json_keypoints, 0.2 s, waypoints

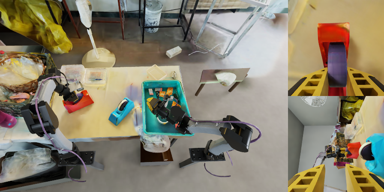R 262 -39 222, 67 75 -2, -1 -2 -100, 27. L 363 432 120, 16 -29 -94, -88 -48 0, 22. Camera -144 17 987, 50 -3 -87, -3 -100 2
{"right": {"points": [182.1, -128.2, 224.3, 262.3, -38.3, 244.8, 261.7, -39.2, 198.2]}, "left": {"points": [344.3, 466.8, 233.3, 345.0, 421.8, 120.0, 381.9, 442.1, 120.0]}}

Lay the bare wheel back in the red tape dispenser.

{"right": {"points": [182.4, -128.3, 224.5, 262.5, -38.2, 245.4, 261.9, -39.2, 197.7]}, "left": {"points": [342.0, 468.7, 221.3, 347.4, 426.4, 108.2, 373.2, 440.5, 108.0]}}
